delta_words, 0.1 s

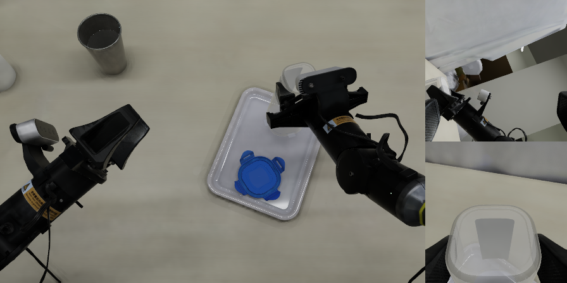R 150 600 328, -25 49 84, 96 1 28, 62. L -103 463 197, 75 -13 64, 6 -96 -27, 99. Camera 782, 0 94 35, 100 0 0

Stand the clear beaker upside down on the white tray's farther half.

R left 4 down 9 near 1 tipaway 1 ccw 1 close 11 L right 0 open 1
